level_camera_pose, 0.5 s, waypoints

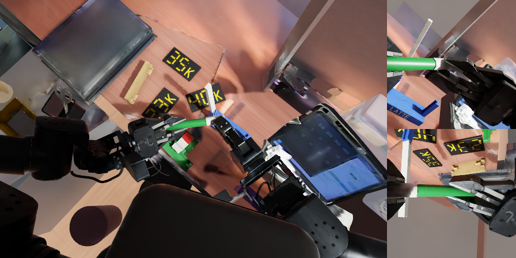R 67 647 142, -54 27 79, -19 -96 20, 20. L -35 675 151, 87 25 42, 18 63 -75, 19. Camera 853, 0 98 20, 100 0 0
R517662286446527579481404520020 L491669288587525542518563425019

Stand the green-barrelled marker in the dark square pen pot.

R516662285445527579481404519000 L491668288588525541518563425000
